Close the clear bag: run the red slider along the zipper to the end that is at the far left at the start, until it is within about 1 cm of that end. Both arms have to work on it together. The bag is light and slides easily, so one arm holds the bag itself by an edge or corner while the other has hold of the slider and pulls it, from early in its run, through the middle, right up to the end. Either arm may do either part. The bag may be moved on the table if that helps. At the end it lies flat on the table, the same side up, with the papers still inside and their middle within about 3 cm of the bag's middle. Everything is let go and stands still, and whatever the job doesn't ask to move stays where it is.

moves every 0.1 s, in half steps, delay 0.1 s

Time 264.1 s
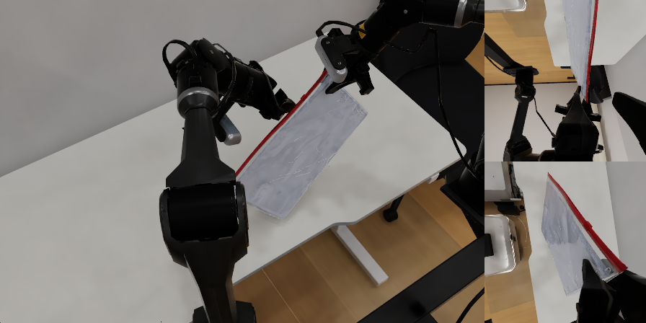C554 R538674420458591507461475589020 L514661401561569539447499585052

R499474497512494503490 L533488526494494480500
R498476496511494505490 L530490524493494481500
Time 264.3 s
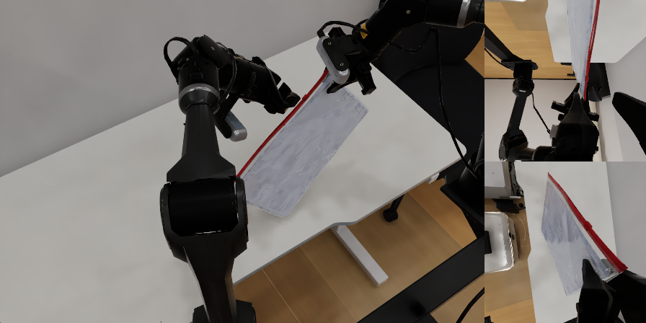C554 R538673419458591508460474588020 L516660402563567539446502584052

R498476499510496504490 L527498517492496486500
R497478501510496504490 L525504513493498489500
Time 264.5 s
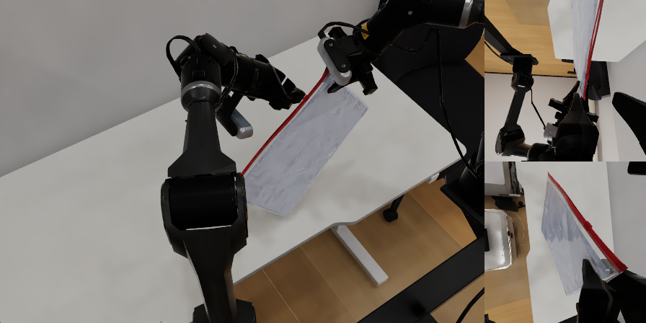C554 R539672419458590509457472586020 L519659404566564539445507583052

R498480499508496503490 L522506509494498491500
R497480501507498504490 L521506508494498491500
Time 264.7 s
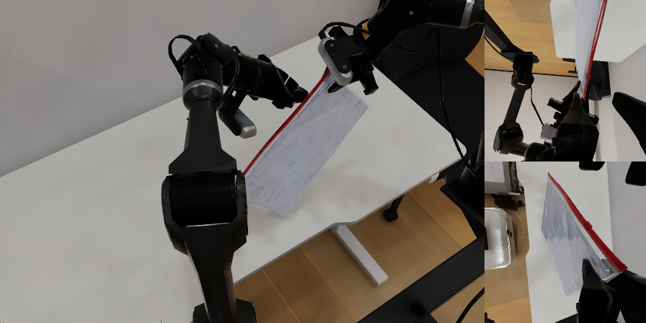C554 R539671418458590510456471585020 L520660405567563538445510583052

R497478501507498504490 L520508506495498492500
R496478500507498504490 L518512504494500494500
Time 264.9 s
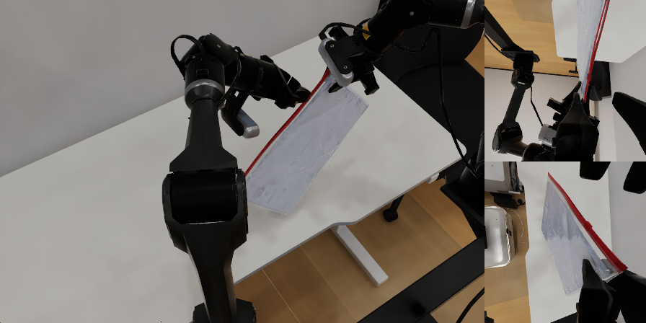C554 R539671418459590510455470584020 L521660405568563537444511582052

R497480501507498504490 L515512502494500494500
R497482501506500506490 L512512500495500497500
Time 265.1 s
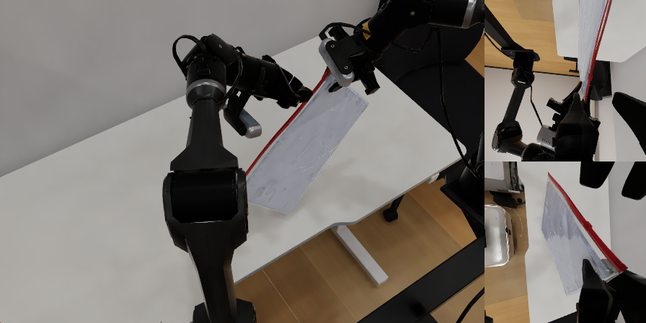C554 R539670418459590511454469584020 L522661405569563537445512582052

R496484502504500505490 L509508501
R496486502504500505490 L509506501
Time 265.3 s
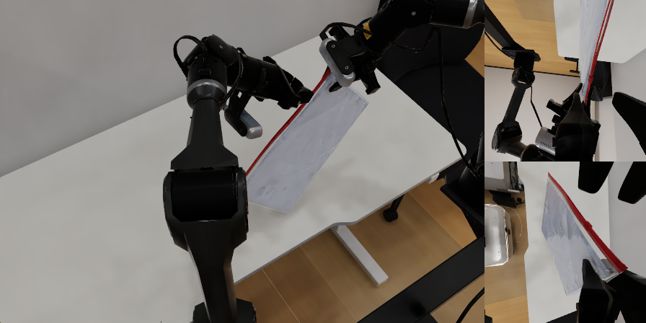C554 R539670418458590511454469583020 L522661405569563536445513582052

R496486502 L506506501
R496486502 L506506501
